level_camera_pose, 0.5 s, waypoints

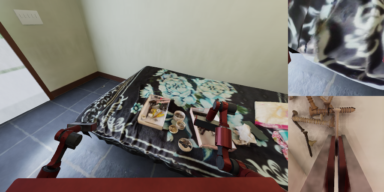R 467 708 443, 4 100 -3, 87 -5 -48, 2. L -421 649 486, -2 67 74, 100 3 -1, 92. Base. Camera 720, 0 61 79, 100 0 0
R617677361504600497587495452002 L395662372498567574600503499092 B500500500

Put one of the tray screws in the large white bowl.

R615659362504600498588495453000 L395662371
